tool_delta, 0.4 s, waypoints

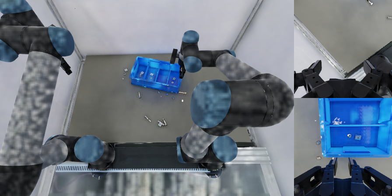R 187 818 612, 0 100 0, 27 0 96, 25. L -396 552 465, 2 100 1, 77 -1 -64, 85. Camera 967, -3 88 48, 100 4 0

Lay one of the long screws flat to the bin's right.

R415459601500500500501 L500500500
